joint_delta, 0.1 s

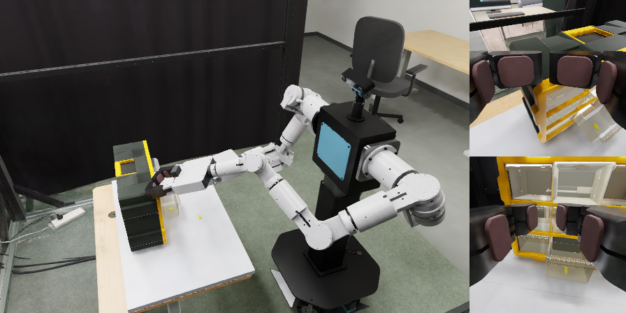R joints 116 -83 32 109 -42 -65 -123, 699 -182 215, 99 14 -10, 14 -99 0, 39. L joints -149 -102 145 -77 -6 60 -39, 861 -78 323, 80 -47 -37, -52 -86 -2, 0. Torso joints 48. Base. Camera 891 1025 1174, -28 -78 -56, -94 34 0

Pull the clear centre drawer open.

R500500500500500500500497
